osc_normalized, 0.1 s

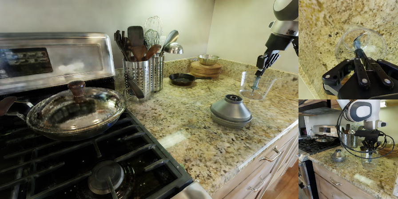R 527 -234 115, 19 0 -98, 0 100 0, 12. Camera 202 511 317, 78 -42 -46, -48 -88 -1

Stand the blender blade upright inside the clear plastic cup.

[0.000, 0.001, -0.007, 0.000, 0.000, 0.000, 0.99]
